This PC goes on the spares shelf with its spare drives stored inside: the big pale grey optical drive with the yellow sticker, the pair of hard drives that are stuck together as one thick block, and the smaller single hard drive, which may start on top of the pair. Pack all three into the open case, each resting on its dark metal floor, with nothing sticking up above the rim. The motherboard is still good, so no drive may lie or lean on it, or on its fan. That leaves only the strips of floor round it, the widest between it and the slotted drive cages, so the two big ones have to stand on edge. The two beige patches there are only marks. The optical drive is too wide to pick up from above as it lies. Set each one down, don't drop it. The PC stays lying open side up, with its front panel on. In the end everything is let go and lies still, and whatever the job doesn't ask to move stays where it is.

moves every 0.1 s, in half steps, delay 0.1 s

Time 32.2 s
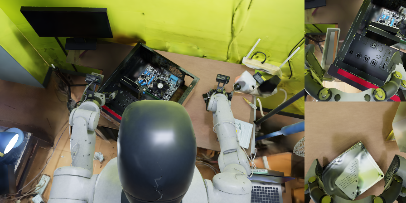C570 R599836386529575559594489467121e583763275 L440774367513559579598502482121e426768245

R511514471494506503500
R504514482
R501514486
R501514488
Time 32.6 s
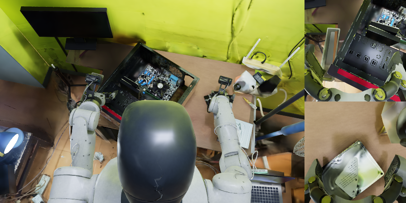C570 R600836384530576558593490465121e584763273 L440774367513559579598502482121e426768245

R501514488
R501514488
R501514488
R501514488
R501500492
R500484496
R495478494495518509500
R489478491493534513500
R477484490492542519500
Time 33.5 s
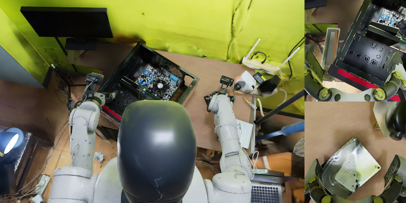C570 R601834381534581549588492453121e583763274 L440774367513559579598502482121e426768245

R473490488492546521500
R475496486492546521500
R475498486492544521500
R481512492493532515500e450498529
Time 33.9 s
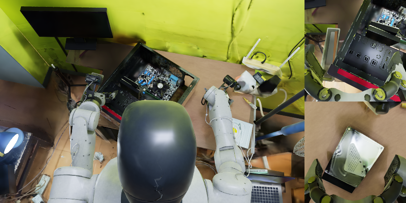C570 R597833377536588531568498426121e576762280 L440774367513559579598502482121e426768245

R486528497497522510500e446500525
R483538493497512510500
R490532497
R496514502500500502460
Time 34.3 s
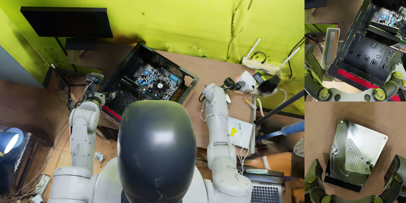C570 R595838376535590526561499421121e570762283 L440774367513559579598502482121e426768245

R494504503500500502460e486500503
R496500502500500500467e488500501
R494504499500502502477
R494504499500502502478
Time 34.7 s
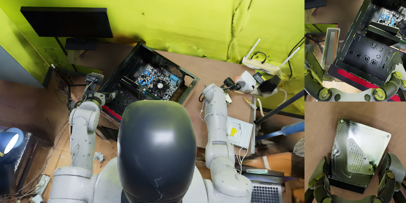C570 R596838377535590526561499421097e568762284 L440774367513559579598502482121e426768245

R494504499500500502478
R496504498
R496504498
R496502498
R496500498
R496492498
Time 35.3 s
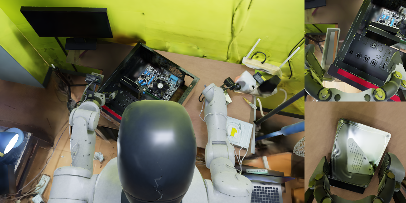C570 R595838377535590527561500420097e568762284 L440774367513559579598502482121e426768245

R498484498
R502476500500500500478e487506493
R506470501500500498484e483506493
R500480502502502500489
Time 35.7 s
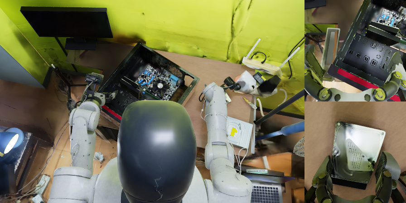C570 R595836376534591525561499421085e567762283 L440774367513559579598502482121e426768245

R501488506504500500489
hold
hold
R500500500
